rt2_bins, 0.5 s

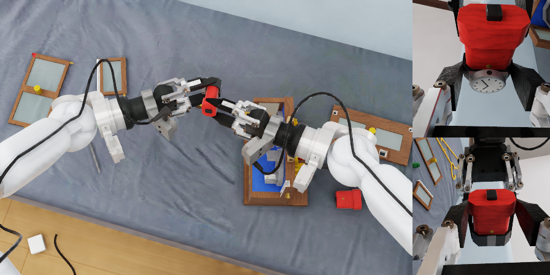R 516 171 284, 15 98 -10, 16 7 98, 46. L 561 181 276, 56 -83 -4, -16 -6 -99, 47. Camera 85 59 1417, 31 9 -95, 27 -96 0

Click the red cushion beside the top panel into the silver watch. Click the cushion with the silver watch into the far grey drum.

0 128 128 128 128 128 128 255 113 127 131 128 128 128 147
